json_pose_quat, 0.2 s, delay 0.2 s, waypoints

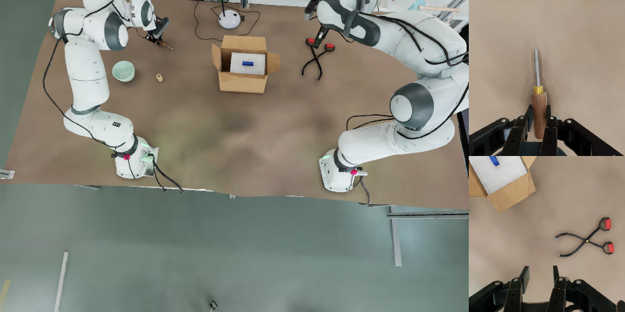R 457 -338 327, 0 -2 -100, 90 -43 1, 40. L 668 492 22, 1 0 -100, -87 48 -1, 23. Camera -317 -10 1201, 26 1 -97, 6 -100 1
{"right": {"position": [0.457, -0.338, 0.327], "rotation": [0.010, 0.847, 0.532, -0.003], "gripper": 0.040}, "left": {"position": [0.668, 0.492, 0.022], "rotation": [0.004, -0.508, 0.861, -0.002], "gripper": 0.023}}

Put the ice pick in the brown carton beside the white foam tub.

{"right": {"position": [0.448, -0.386, 0.340], "rotation": [0.004, 0.859, 0.512, -0.002]}, "left": {"position": [0.648, 0.493, 0.031], "rotation": [-0.001, -0.620, 0.785, 0.000], "gripper": 0.001}}
